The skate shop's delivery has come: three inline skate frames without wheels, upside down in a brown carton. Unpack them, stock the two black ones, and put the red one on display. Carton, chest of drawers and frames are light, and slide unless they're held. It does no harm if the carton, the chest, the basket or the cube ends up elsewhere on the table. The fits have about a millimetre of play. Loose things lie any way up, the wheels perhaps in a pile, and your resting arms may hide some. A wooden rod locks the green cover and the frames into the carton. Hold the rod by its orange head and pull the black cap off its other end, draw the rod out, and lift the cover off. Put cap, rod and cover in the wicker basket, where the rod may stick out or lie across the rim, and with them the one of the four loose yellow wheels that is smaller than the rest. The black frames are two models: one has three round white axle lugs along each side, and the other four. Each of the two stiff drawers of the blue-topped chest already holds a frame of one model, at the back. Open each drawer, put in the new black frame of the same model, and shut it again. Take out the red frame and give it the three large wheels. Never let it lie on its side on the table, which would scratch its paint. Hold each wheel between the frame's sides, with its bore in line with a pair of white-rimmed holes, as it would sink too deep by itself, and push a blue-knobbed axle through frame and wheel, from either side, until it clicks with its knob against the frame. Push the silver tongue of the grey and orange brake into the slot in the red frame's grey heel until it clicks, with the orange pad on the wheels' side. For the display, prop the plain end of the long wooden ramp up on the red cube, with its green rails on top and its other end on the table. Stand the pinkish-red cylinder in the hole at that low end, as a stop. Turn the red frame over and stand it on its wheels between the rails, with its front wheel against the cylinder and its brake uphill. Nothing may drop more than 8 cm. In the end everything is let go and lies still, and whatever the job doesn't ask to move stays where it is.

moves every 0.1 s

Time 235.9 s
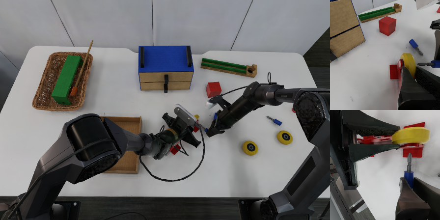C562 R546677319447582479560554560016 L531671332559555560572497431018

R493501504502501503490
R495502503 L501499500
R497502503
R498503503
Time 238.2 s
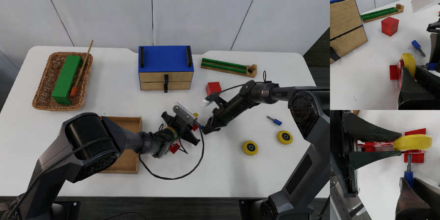C562 R543677322446581480559554560016 L530671333558555561574497432018

R490498511 L502500497
R488498513 L504500495
R487499511 L504500495
R489499511 L503500496
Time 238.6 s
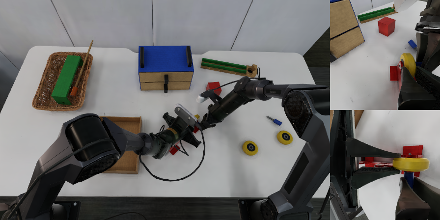C562 R539677326445581480558554561016 L532671331559555559572497431018

R491499511 L503500498
R491499512 L504500497
R490499512 L506499495
R491499511 L507499494
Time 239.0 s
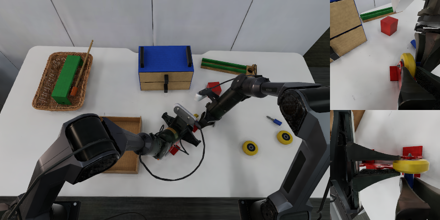C562 R537677327446581477558555560016 L531671332557555561574497433018

R492499510 L508499493
R495499506502502501490 L507499494
R498499504502503501490 L506499496501503499490
R499500502502503501490 L504499497501503499490
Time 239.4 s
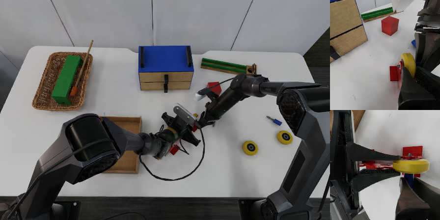C562 R537677327446581477557555560016 L530671333557555561574497433018

R501500500502503501490 L503499499
R503500498502503501490 L501499500
R503500499
hold
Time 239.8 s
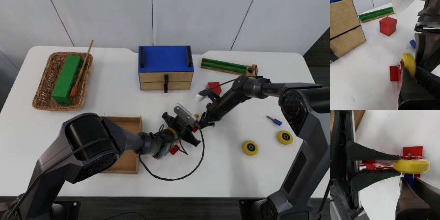C562 R538677326445581479558555560016 L531671332559555559572497431018

hold
hold
hold
hold
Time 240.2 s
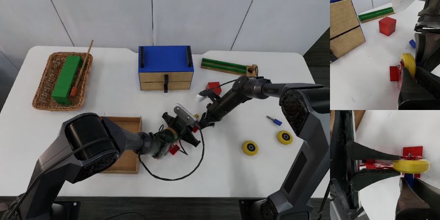C562 R538677326445581479558555560016 L531671332559555559572497431018

L499500502
L499500502
L499499502
L499499502
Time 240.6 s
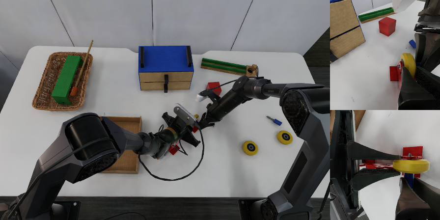C562 R538677326445581480558555560016 L531671332559554559572497430018

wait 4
R500499501500500500514
R500499501500500500513
R500499500500500500510
R500499496 L497501504
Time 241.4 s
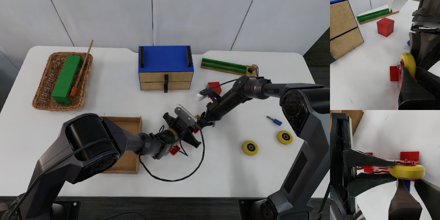C562 R538677328445581483560553560028 L532671331560554559571498429018

R500499495 L497501504
R500499495 L497501504
R503494496 L497501504499498500514
R506489498 L497501504499498500507
R510483500 L498501503499499500509
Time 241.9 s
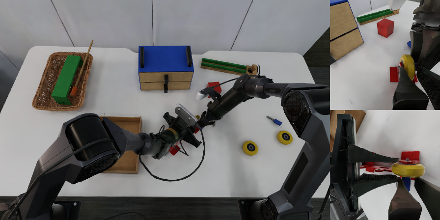C562 R538675328444581482559554560028 L532670331561553559571497429026

R514479502 L497502501
R521486495500499496540 L496502499
R527495489501499492540 L496501498
R544504477504498486534 L490497491
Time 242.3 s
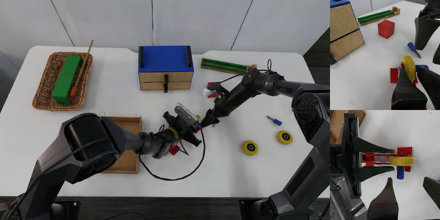C562 R545670328448584483561550562067 L532669332561553559571497430029

R559511467506498480515 L484494485
R570514463508498476505 L483493487499498500508
R574514463509498475500 L486493492498497498508
R574513465510498475500 L488490508495488488500
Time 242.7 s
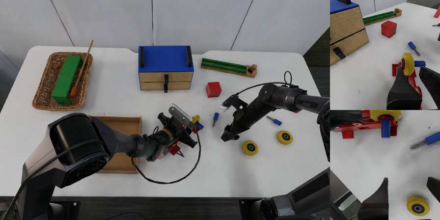C562 R567673317470595491569528567076 L527666330560552561574495433036

R573512465510498475500 L488488522492481479500
R559510472508498480500 L486483537488472471500
R545508479506499485500 L484482545486468466500
R525505489503499491500 L487487540488472471500
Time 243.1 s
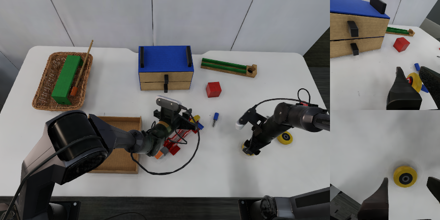C562 R586675309490600500571507570076 L523659341555540574583463459036

R511503494502499496500 L490493530490478477500
R504502497 L493500516494488488500
R502503497 L496505505497495496500
R501503496 L498507500
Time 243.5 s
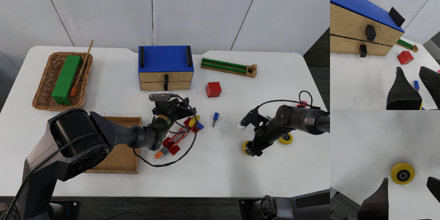C562 R587675308492600502572505569076 L520656347549536580581447474036

R501503496 L499508499
R501502497 L500508499
R501501498 L500508499
L500506499
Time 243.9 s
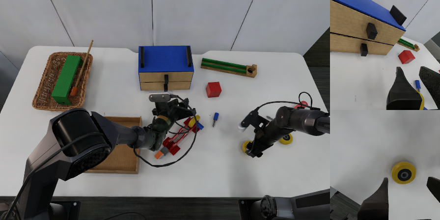C562 R587675308492600501572505570076 L520657347549536579581448474036

L500503499
hold
hold
hold
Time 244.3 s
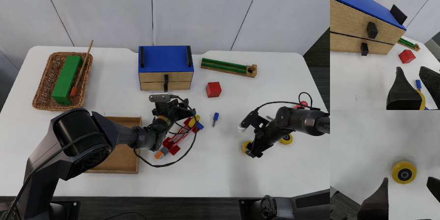C562 R587675307492600501571505570076 L520658347548537579582448474036

R501506501
R501511501
R501516501
R500518500
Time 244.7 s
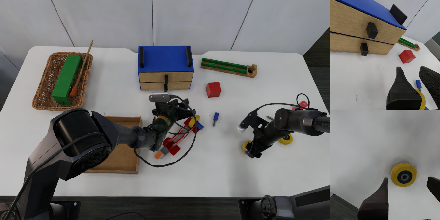C562 R588678308492600502571504570076 L520658347548537579582448474036

R500516500
R500514500
R500512499
R500509499
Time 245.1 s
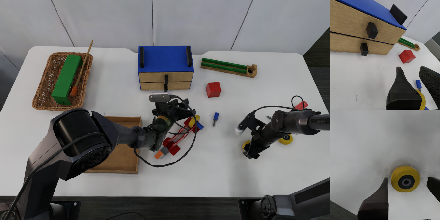C562 R588682309492600502571504570076 L520658347548537579582448474036

R500509498
R500510498
R500510498
R500507498
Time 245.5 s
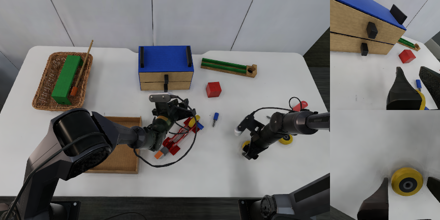C562 R588684309492600502571504570076 L520658347548537579582448474036

R500505498
R499503498
R499503498
R499503498498501500460
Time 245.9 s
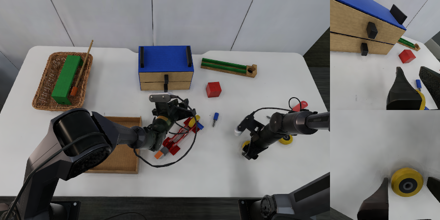C562 R588685309492600502571504570069 L520658347548537579582448474036

R499503498498501500460
R499502498499501500460
R499501499499501500460
R499501499499500500460
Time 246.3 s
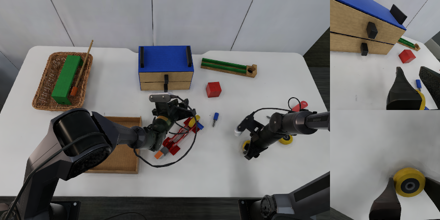C562 R588685308493600502571504570058 L520658347548537579582448474036

R499501499499500500460
R500501499
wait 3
R500496500
R500491500
R500483500
R500475501
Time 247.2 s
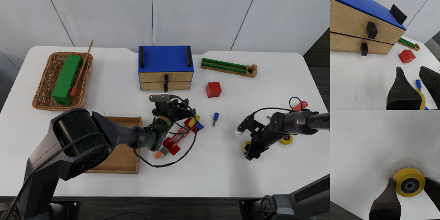C562 R588683307493600500572505570058 L520658347548537579582448474036

R494477508500504503490
R488481514499508506490
R471483526495518514490
R456482535492526520490
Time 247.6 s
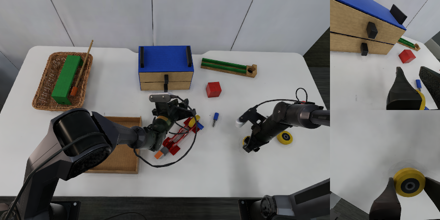C562 R584678312485599497579514560058 L520658347548537579582448474036

R445481541489532525490
R439481543488535528490
R437480544488536530490
R437479544487536530490
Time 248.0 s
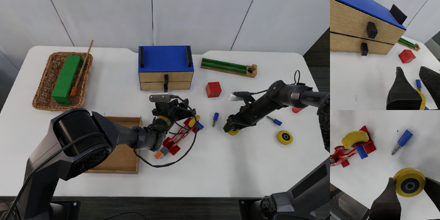C562 R565674325456590496587544521058 L520658347548537579582448474036

R437480545487536530490
R437480546487536530490
R437481548488536530490
R438480549488536530490
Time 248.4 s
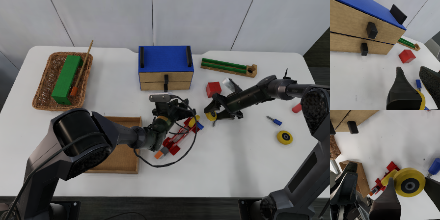C562 R545671339432573506570568477058 L520658347548537579582448474036

R439480549489535530490
R441479549490535530490
R453482542493528524490
R465484535495522518490
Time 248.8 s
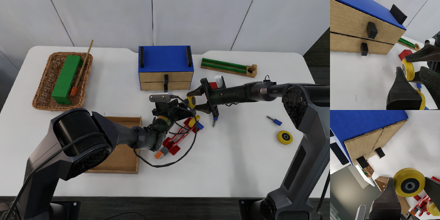C562 R527668351420554525535577447058 L520658347548537579582448474036

R480486522498513511490
R490488514501507506490
R496489509503503503490
R497490506503501502490
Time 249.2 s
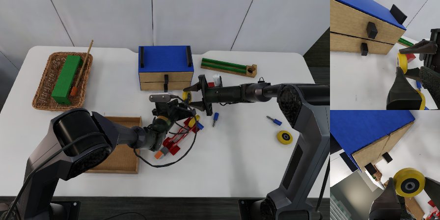C562 R524667355419551530526577442058 L520658347548537579582448474036

R497491505503500501490
R497491504503500501490
R497491504503500501490
R498492504
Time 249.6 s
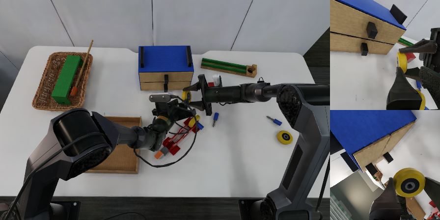C562 R524666355419550531526577442058 L520658347548537579582448474036

R499493503
R499495502
R499497501
hold
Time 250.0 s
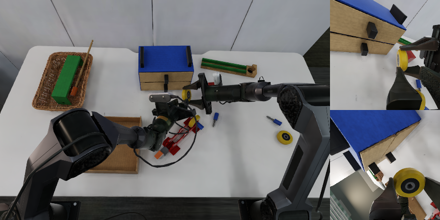C562 R524665356419549532525578443058 L520658347548537579582448474036

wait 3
L502502504
L503505507
L505506511
L505506513
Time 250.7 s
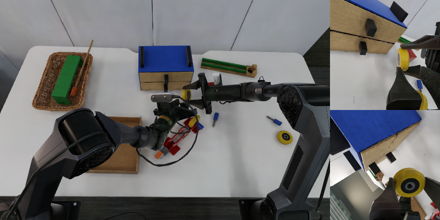C562 R524665356419549532525578443058 L521660349548537579582448475036

L505504513
L504503511
L504502510
L504502509
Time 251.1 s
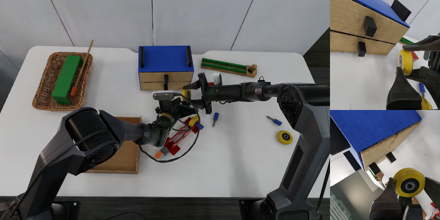C562 R524665356419549532525579444058 L523662352548537579581448475036

L503502510
L503501509
L501500507
L501499504
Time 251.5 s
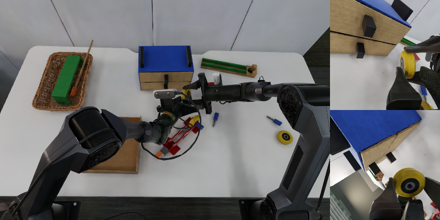C562 R524665356419549532525579444058 L524662353548538579581448475036

L500499503
L500499503
L500498503500500500464
L500498503500500500464
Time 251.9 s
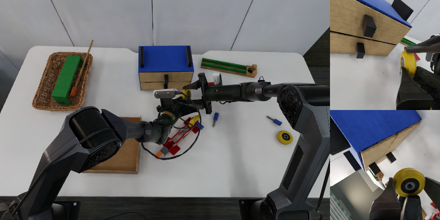C562 R524665356419549532525579444058 L524663354548538579582448475019

L499499502500500500480
L500498501500500500484
L500498501500500500484
L500498501500500500484
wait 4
R500501499500499500514
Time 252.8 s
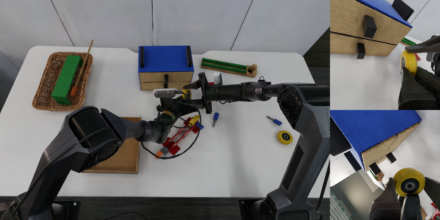C562 R524665356419549532525578443059 L524663354548538579582448475017

R500501499500499500514
R499500499500499500512
L501498500
R502502501 L501498500
